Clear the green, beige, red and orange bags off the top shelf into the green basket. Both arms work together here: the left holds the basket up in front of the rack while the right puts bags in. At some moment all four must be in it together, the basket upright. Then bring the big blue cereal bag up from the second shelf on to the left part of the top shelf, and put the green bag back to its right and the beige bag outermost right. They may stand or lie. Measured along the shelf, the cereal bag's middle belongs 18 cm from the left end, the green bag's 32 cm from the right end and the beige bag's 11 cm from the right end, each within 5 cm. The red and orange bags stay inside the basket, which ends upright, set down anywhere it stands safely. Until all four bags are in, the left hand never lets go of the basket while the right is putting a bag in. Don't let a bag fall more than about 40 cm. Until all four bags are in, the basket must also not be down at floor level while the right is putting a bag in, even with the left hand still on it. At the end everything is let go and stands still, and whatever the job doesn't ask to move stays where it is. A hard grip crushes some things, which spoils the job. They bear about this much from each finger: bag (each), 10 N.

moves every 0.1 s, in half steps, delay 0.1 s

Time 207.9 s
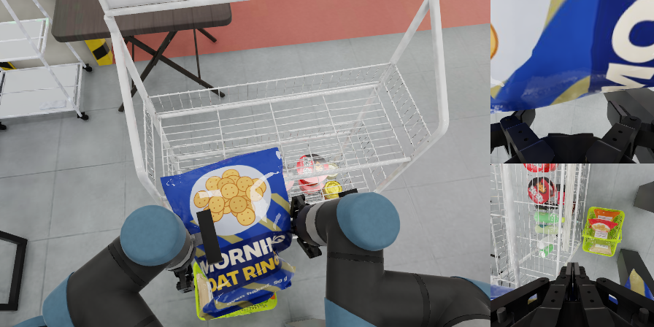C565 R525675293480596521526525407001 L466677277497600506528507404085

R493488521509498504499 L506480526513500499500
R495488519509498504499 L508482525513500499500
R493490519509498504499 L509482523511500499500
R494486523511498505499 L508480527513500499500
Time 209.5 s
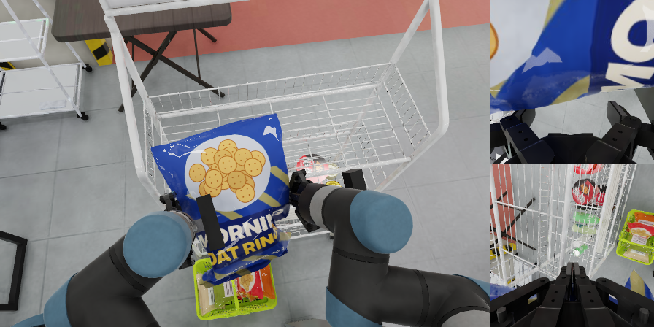C565 R523666308474587542527549417001 L464669291490595530529532410085

R494490517507498504499 L507482522510500500500
R494488517509498504499 L507482522510500500500
R493486521511498505499 L506480524513500499500
R493488519509498504499 L507482520511500499500
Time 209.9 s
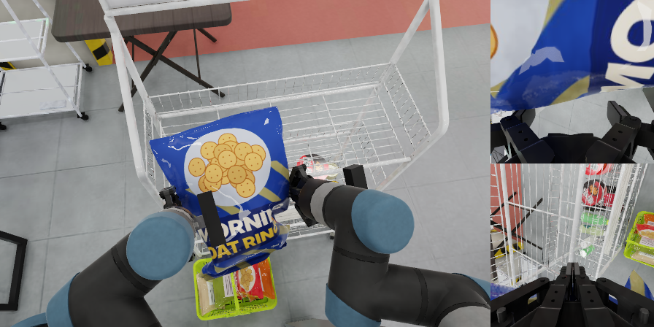C565 R523664311472584547526554420001 L464667294488593536529538412085

R491490518507496504499 L507482522511500499500
R492488523509496504499 L506482524512500501500
R493490521509498504499 L507484522512500501500
R492492523509498504499 L507486522511498499500
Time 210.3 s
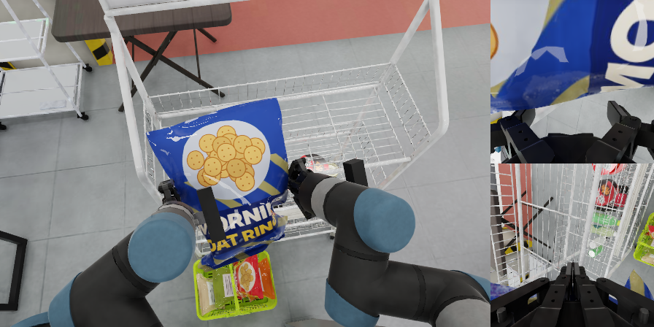C565 R522662315470580552526559424001 L463664298486590542529544415085

R492494525509498504499 L506488526511498499500
R490494524507496504499 L506490526510498500500
R490496524507496504499 L506490526510500500500
R489496528507496504499 L503492528510498500500
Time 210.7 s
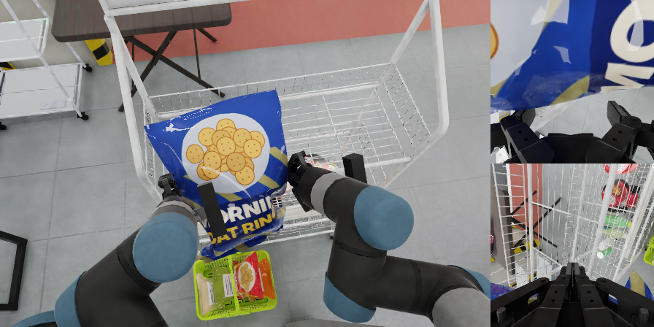C565 R521661320468577556526563427001 L463664302484587546529549418085

R489498528509496504499 L503492530511498499500
R487498528507496504499 L503494530510498500500
R487498530509496504499 L503494530508498500500
R487498530507496504499 L501494529508498500500
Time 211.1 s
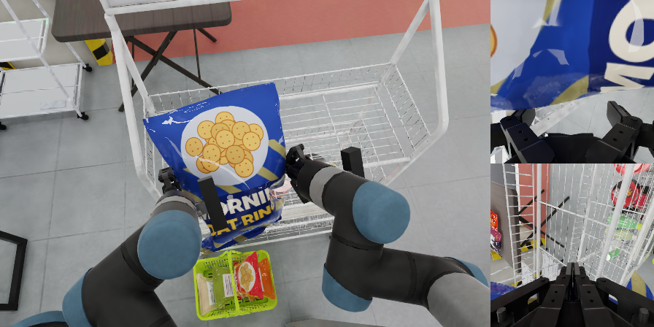C565 R520661325466574559526567431001 L462663306482585550530553421085

R487498530509494504499 L501494529511498499500
R485498529507494504499 L501494531512500501500
R485498529507494504499 L501494529510498500500
R487498530507496504499 L501494529508498500500
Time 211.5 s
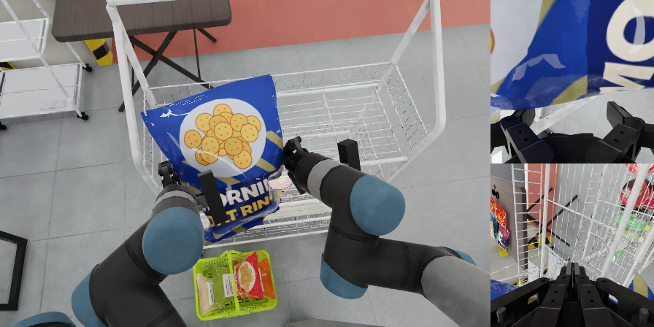C565 R519662330464570562526571435001 L461664311481582554530558424085

R487498530509496504499 L501494531510498500500
R485500527509496504499 L501494531510498500500
R485498529509496504499 L501494531510498500500
R485498529507494504499 L499496529510498500500
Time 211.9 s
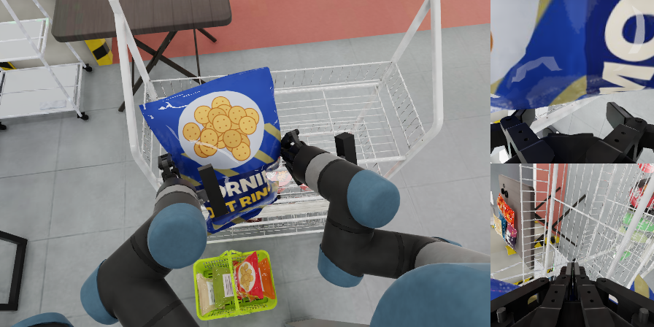C565 R518662336462565565525575439001 L460664316478578558530562428085

R485500529507494504499 L501496529510498500500
R485500527507494504499 L501494529510498502500
R485500529509496504499 L499494531508498502500
R485498527507496504499 L499494531510500500500
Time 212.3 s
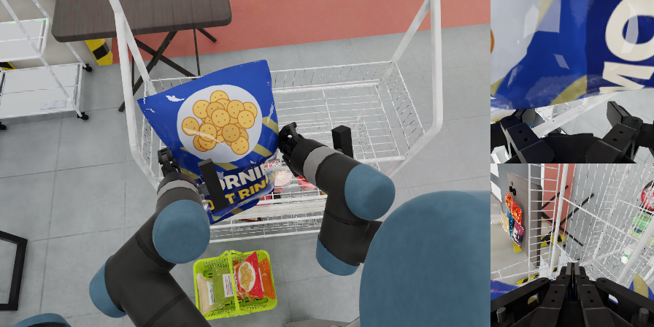C565 R517662341460562567525578443001 L459664320476575562530566431085

R485498527507496504499 L499496531510498500500
R485498529507496504499 L501494531510498500500
R485500527509494504499 L499494529508498502500
R483500527509494504499 L499494529510498502500
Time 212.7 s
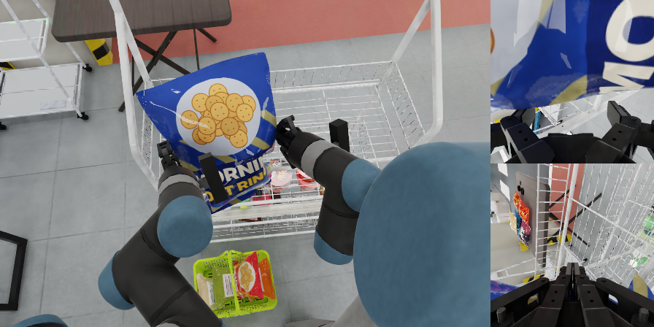C565 R515662347458558570524581447001 L458664325474571565530570435085

R485498527509494504499 L501496529510498502500
R485498529507496504499 L501496529510498500500
R485498527507496504499 L501494529508500500500
R485498529507496504499 L501494531510498500500
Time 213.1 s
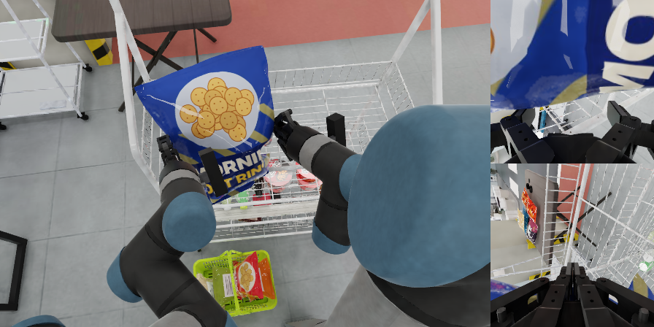C565 R514662352456553572524584452001 L457664329472568568529574439085

R485498527507496504499 L501494529510498502500
R485500527509494506499 L501496529510498502500
R483500527509494506499 L499496531510500502500
R483500527509494504499 L499496529508498502500
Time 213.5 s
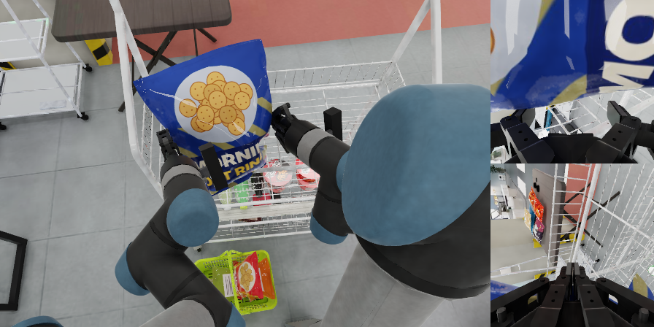C565 R513662357454549574522587457001 L456664334469563571528577443085

R486500525507496504499 L499496529508498502500
R486500525507496504499 L502496527508498502500
R484500523507496504499 L500498527510500500500
R486500515505496503499 L502496519506500499500
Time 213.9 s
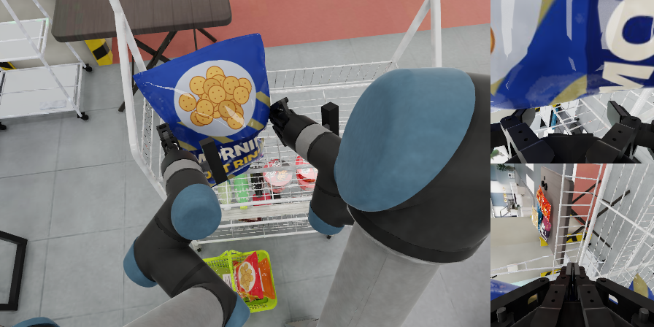C565 R511662362452544576521590461001 L455664338467559573527580447085

R487502511503496503499 L502500517506500499500
R486504513503496503499 L502502517
R486506515505496503499 L502502519506500501500
R486506513505498503499 L500502516506500501500
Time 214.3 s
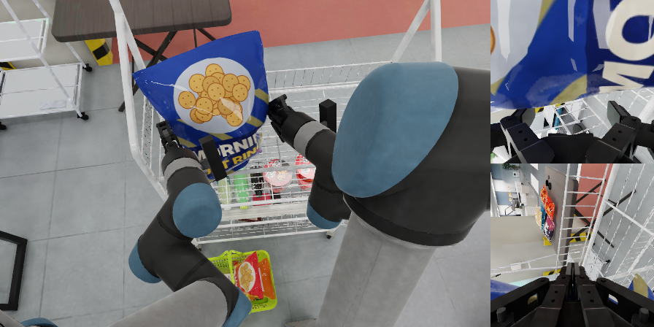C565 R511663365450541576520591464001 L454665341466557575527582450085

R488504507 L503500513
R488504505504498501499 L503502511
R488504505 L503502511504500499500
R488506505 L501504513
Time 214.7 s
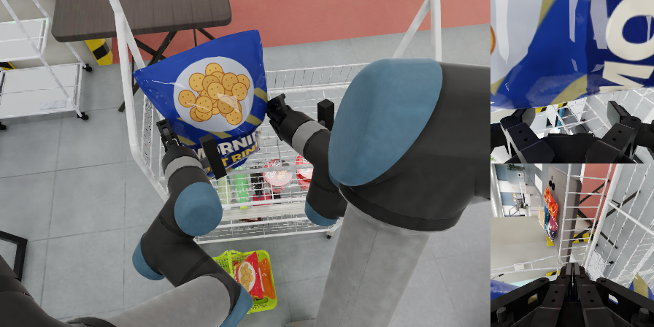C565 R510664367450539577519592466001 L454666343465555576526583451085

R486506505501496502499 L501504511506500499500
R488506505 L501502511
R488506505503496503499 L504502509
R489504503 L504500509
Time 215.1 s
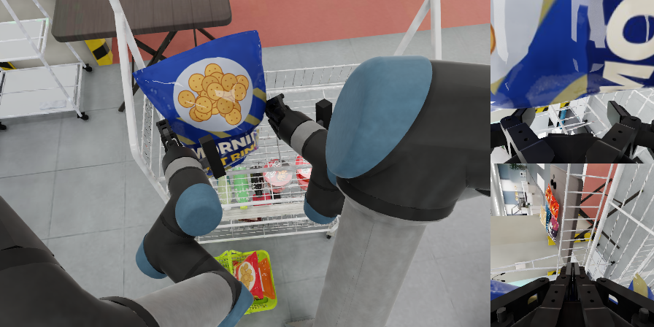C565 R509665369449538578519593467001 L453667344465553577526585454085

R489504501 L504500507502502500500
R490502500 L504500507
R490504500 L504502507
R489504501502498500499 L504502507
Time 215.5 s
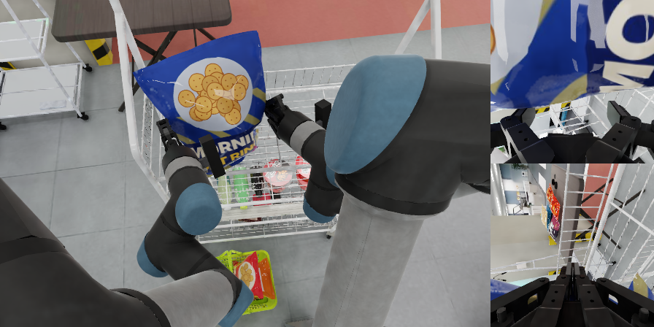C565 R509666369449537578519593468001 L453668345464553577525585454085

R489504501 L504502507504500499500
R489502501 L504500507
R489502501501498502499 L504500507
R489504501 L505502505
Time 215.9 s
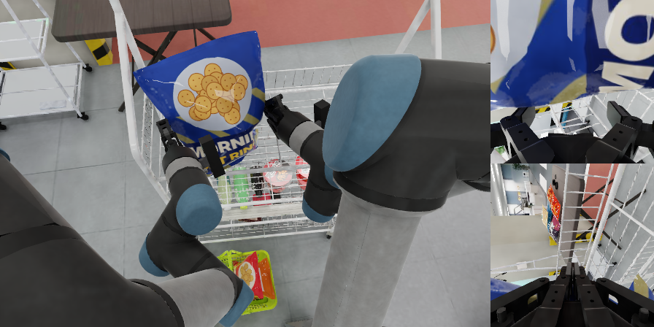C565 R509667370449536578518593469001 L452668346464551578525586455085

R489506501 L505502505
R490504500502498500499 L505502505
R490504500 L505502505
R490504500 L505504505502502500500
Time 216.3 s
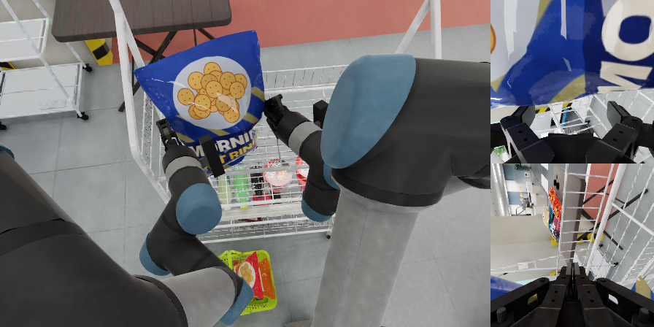C565 R509667371449535579518594470001 L452669346464551578525586455085

R490504500 L505504505
R490502500 L505502505
R490502498 L505500503
R490502498 L506500501
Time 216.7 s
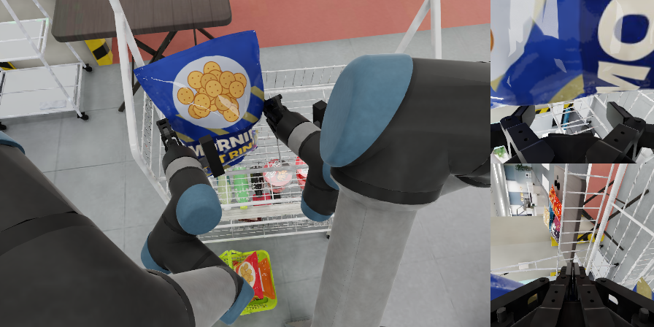C565 R508667371449535579518594470001 L452669347464550579524586456085

R490502498 L506500501
R490502498 L506500501
R490502498 L506500501
R490502498 L506500501
R490502498 L506500501
R490502498 L506500501
R491502496 L506500501
R491502496 L506500501
R490502498 L506500501
R492502498 L506500501
R491500496 L506498501
R491498496 L505496503
R493492496 L505490503
R493486496 L505484503
R493478496 L507476506499502498500
R492476498498500500499 L506474508
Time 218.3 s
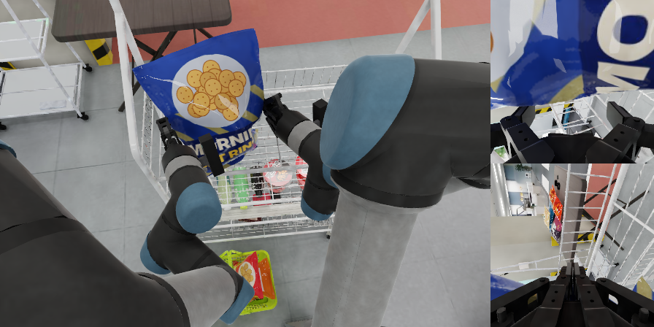C565 R508666371449535579518594470001 L452668347464551578524586455085

R491476502 L505474514499504496500
R490480506498502500499 L502476519501506496500
R489486510 L502482525501506496500
R490490514500502500499 L501486529
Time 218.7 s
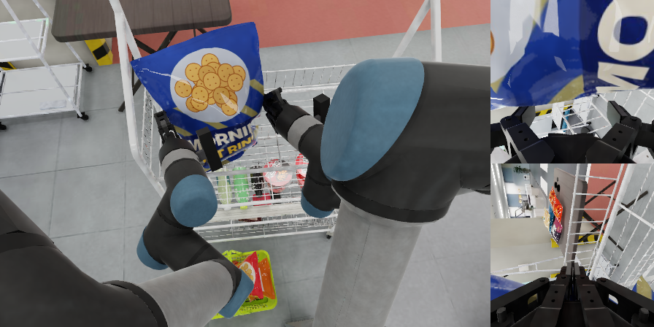C565 R508663372451536579518593468001 L452665349466552578524585454085

R491494512 L502490523502504499500
R489496510 L503494521
R489498510502500500499 L503496521
R489500512 L502498523500504498500
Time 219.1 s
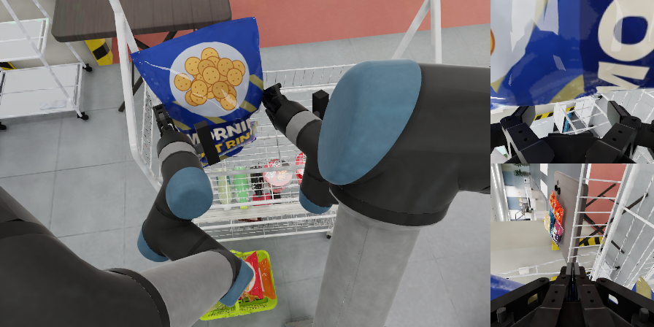C565 R508662375452536580517593468001 L451664352467552579523586454085

R489502510 L503498519
R488504507500500500499 L504500516
R488506505 L504502516
R488506505 L502504515502504499500
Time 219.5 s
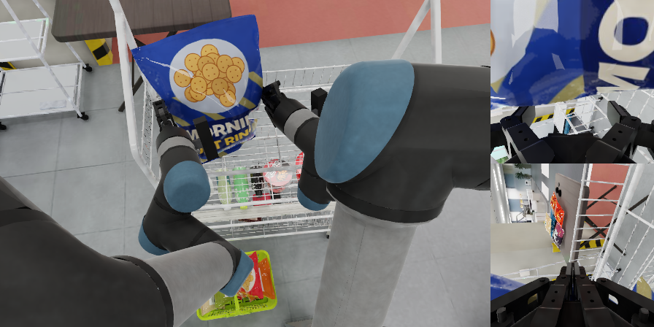C565 R508663377454536581517593468001 L450664355468552579522585453085

R488506505 L505502514
R489504503 L506500510
R489506503 L506502510
R489506501500500502499 L504504507
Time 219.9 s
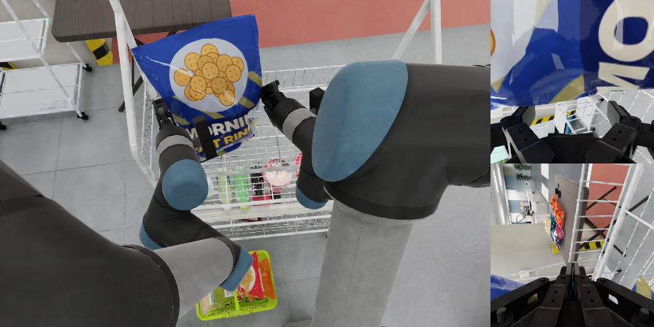C565 R507664378454536581517593468001 L450665357469552580522586453085

R489508501 L504504507
R489506501 L504504507
R489506501 L506504508
R489504501 L506502508
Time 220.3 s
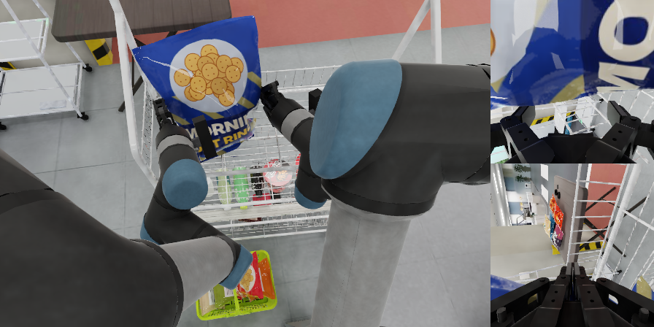C565 R507665379455536582516593468001 L450667358469552580522586453085

R490504500 L507502506
R490504500502498500499 L505502505
R490506500 L505502505502502499500
R490506500 L505502505
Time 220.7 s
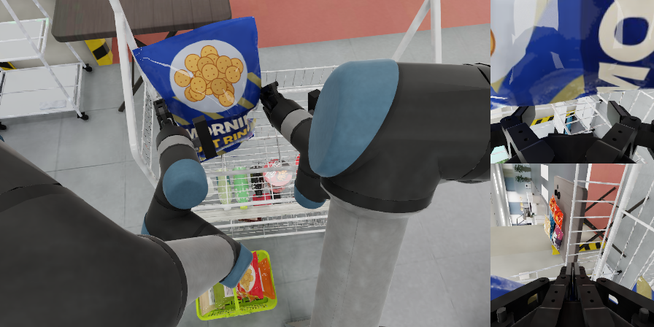C565 R507666379455535582516594468001 L450668358469551580522586453085

R490504500 L507502506
R490504500 L507502506
R490504500 L505502505
R490504500 L505500503
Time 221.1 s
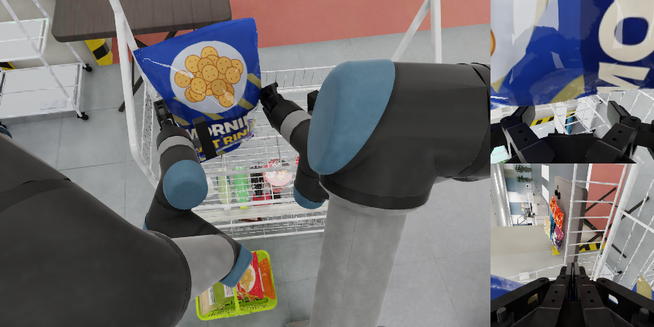C565 R507667379455535582516594468001 L450668358469551580521586453085

R490504500 L505500503
R490504500502496500499 L505500503
R490502500 L505500503
R490500500 L507498504
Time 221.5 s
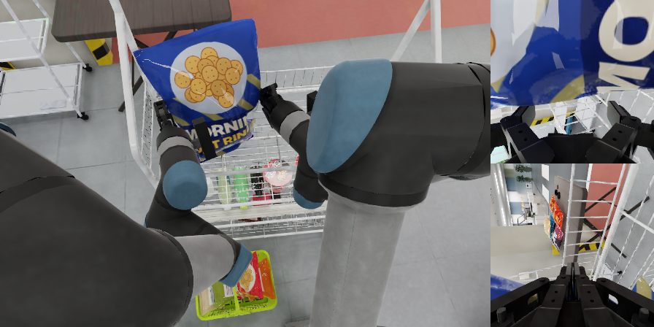C565 R507667379454535582516594469001 L449669358469551580521586454085

R490500498 L507498504
R492500498 L507498504
R492500498 L507498504
R490500498 L507498504
R490500498 L507498504
R492500498 L507498504
R492500498 L507498504
R490500498 L507498504
R490500498 L507498504
R492500498 L507498504
R492500498 L507498504
R490500498 L507498504
R498500500500498500540 L500498500
R505500503500498500540 L494498499
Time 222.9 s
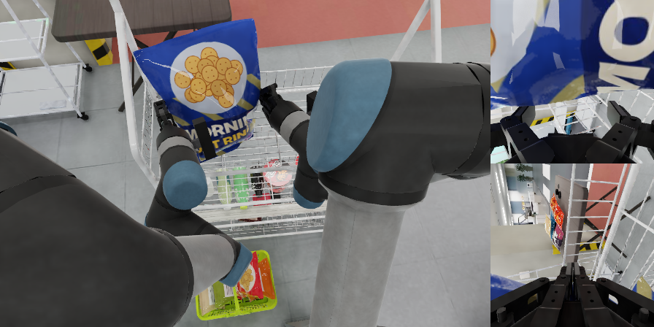C565 R507667379454535582516594469002 L449669359469551580521586454085

R511500505500498500540 L488498497
R513500505500498500540 L486498497
R513494499500500500540 L492498484
R513490491500500500540 L498500473
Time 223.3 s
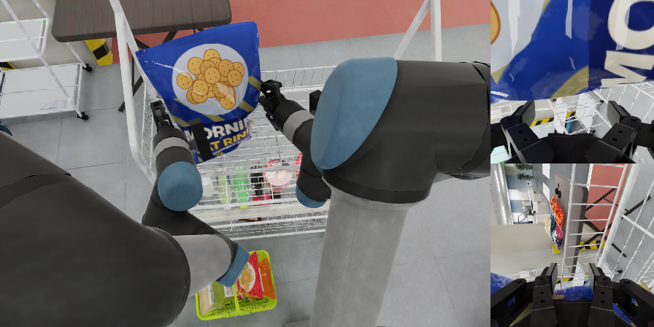C565 R508667380453535581516594469044 L448669358470551581522586454085

R514486485500500500535 L504498466
R516484483502500500524 L506498468
R516482483502502500512 L506496468
R513488491 L503496480
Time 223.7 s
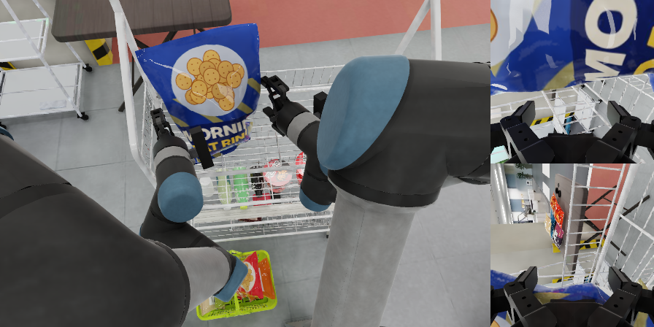C565 R510666377453534581516594469085 L449669352470551581522586454085

R513488491 L501496478
R515486489 L502496474
R516482483 L504496466
R516482483 L506496468
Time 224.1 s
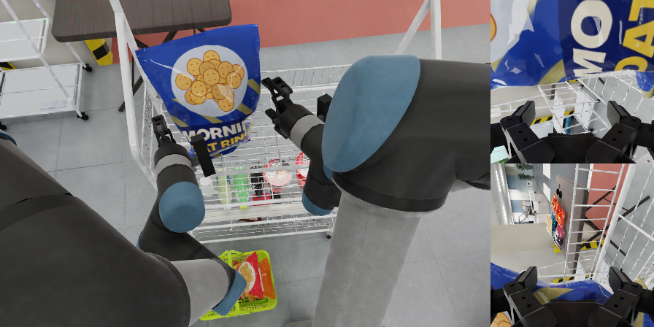C565 R512664374453534581515594469085 L450669348470551581522586454085

R516482483 L506498468
R518482484 L506498467
R516482483 L504498466
R516482483 L504496466
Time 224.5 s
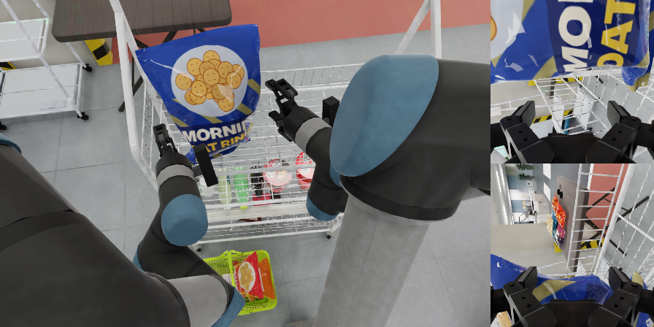C565 R514661371453534581515594469085 L451669342470551581522586454085

R516482483 L504496466
R518482484 L506496467
R513488491 L503498478
R513488491 L501498480
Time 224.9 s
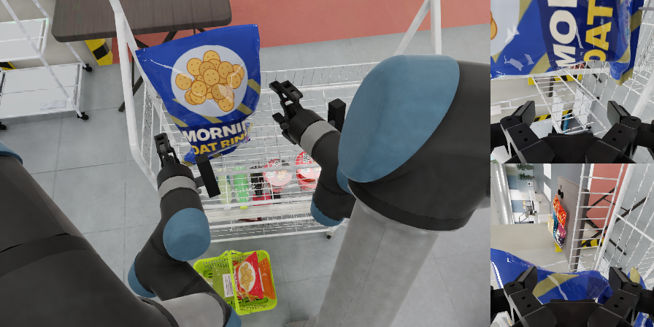C565 R516658367453534582515594470085 L453669337470551581522586454085

R513488489 L502498476
R516484483 L504498466
R516484483 L506498467
R516484483 L504498468
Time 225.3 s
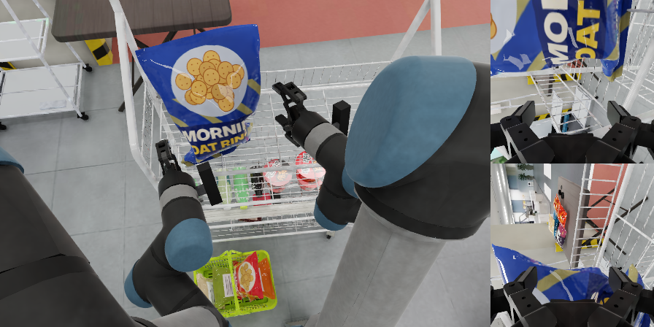C565 R517656365453534582515594470085 L454669332470551581522586454085

R513490491 L501498480
R512490493 L501498480
R513490491 L501498478
R515486487 L504496474
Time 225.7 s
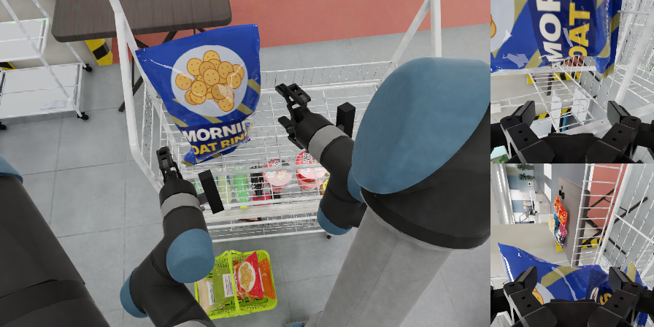C565 R518655362453534582515594470085 L455669328470551581522586454085

R513488489 L503496478
R513488491 L503498480
R511490490 L501498480
R512492493 L500498482
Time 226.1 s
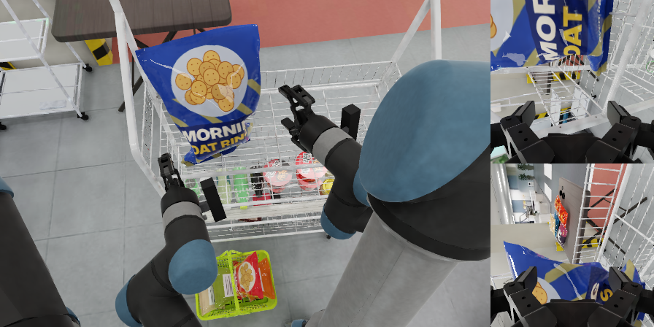C565 R520653360453534582515594470085 L456669324470551581522586454085

R510492494 L500498484
R512492495 L498498491
R510492492 L497498495
R510494492 L496498499
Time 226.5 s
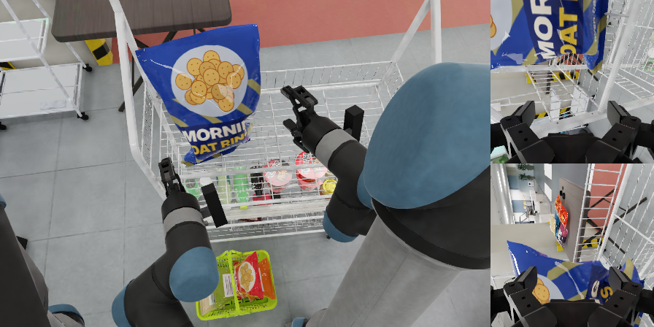C565 R521651358453534582515594470085 L457669322470551581522586454085

R510494494 L496498499
R509492496 L496498499
R509492496 L496498499
R509494496
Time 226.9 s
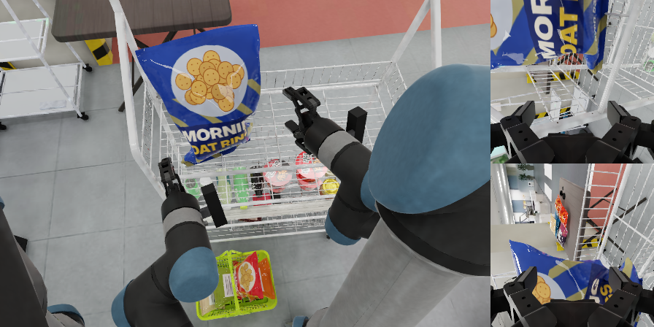C565 R522651357453534582515594470085 L457669321470551581522586454085

R509496496
R509496498
R507496498
R507496498
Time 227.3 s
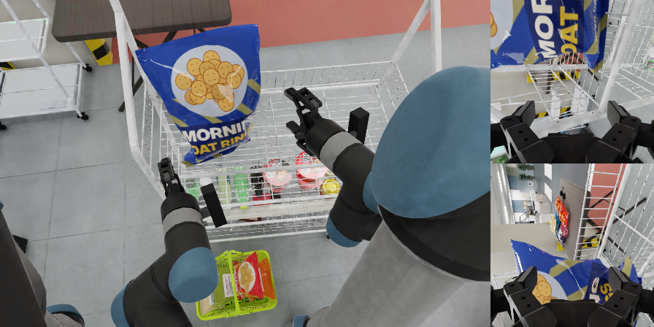C565 R522650356453534582515594470085 L456669321470551581522586454085

R507496498
R509494498
R509494498
R507496498
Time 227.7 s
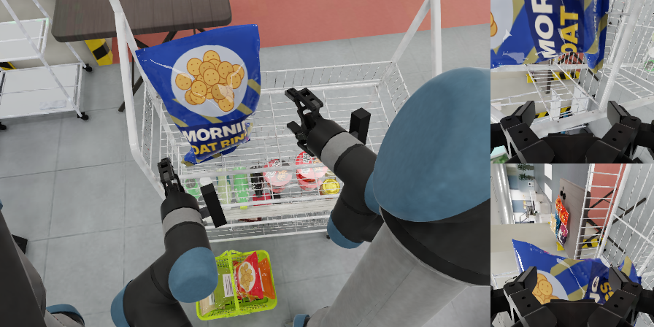C565 R523649355453534582515594470085 L456669321470551581522586454085

R507496498
R507496498
R509494498
R506496499
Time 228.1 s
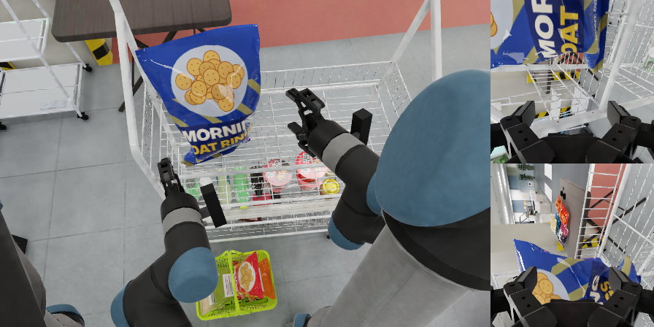C565 R523649354453534582515594470085 L456669321470551581522586454085

R506498499
R506500501
R506500501
R503500503
R503500503
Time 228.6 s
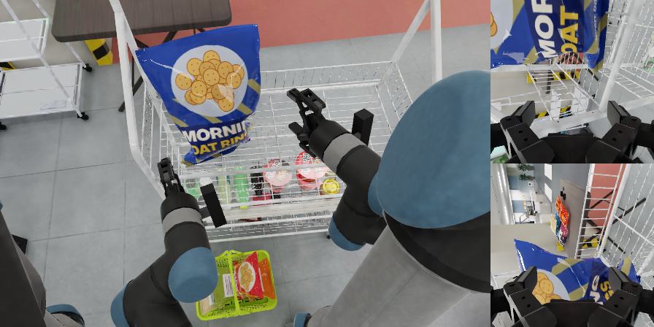C565 R523649354453534582515594470085 L456669321470551581522586454085

R502500500
R502498500
hold
hold
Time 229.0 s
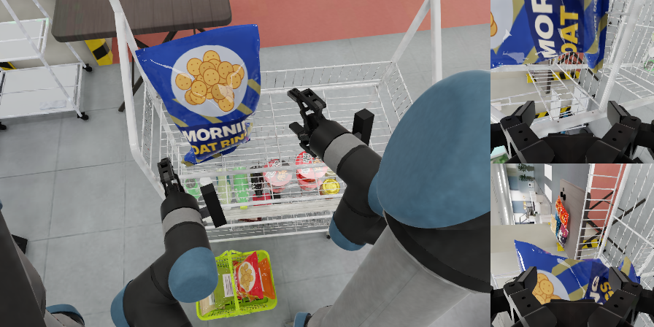C565 R524648354454534582515594470085 L456669321470551581522586454085

hold
hold
L498512501498504500460
L495524503492508498460
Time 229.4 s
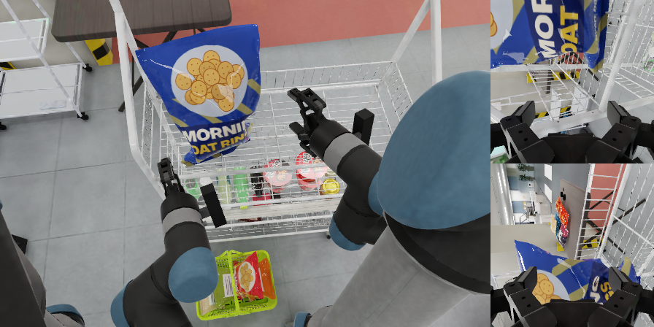C565 R524648354454534582515594470085 L456669321470551581522586454084

L496522501492508500462
L496522501490508500477
L496526501490510500491
L493532502488512499500
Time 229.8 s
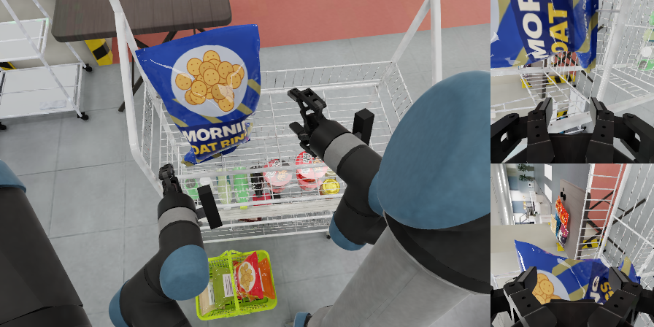C565 R524648354454534582515594470085 L455673322474555579520583448045

L495530503490512500500
L495528503490510498500
L500520502494506499500
L500516502494506499500
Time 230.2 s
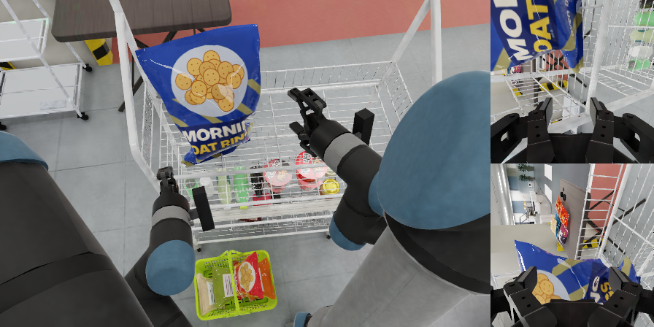C565 R524648354454534582515594470085 L454678322480560577517580442045

L500516502494506501500
L498520501492508498500
L500520502492506498500
L500518502494506499500
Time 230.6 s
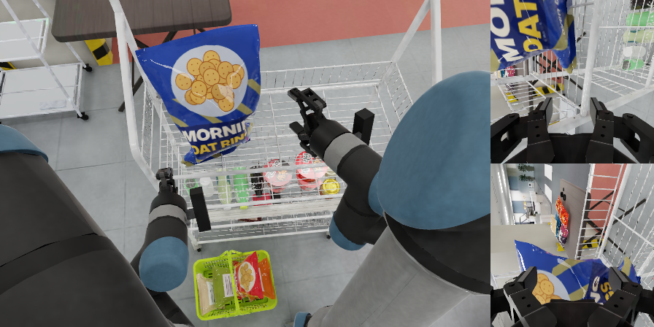C565 R524648354454534582515594470085 L453681322484564575514577438045

L500516502494506501500
L500514502496506501500
L500514502496504499500
L501512502496504499500
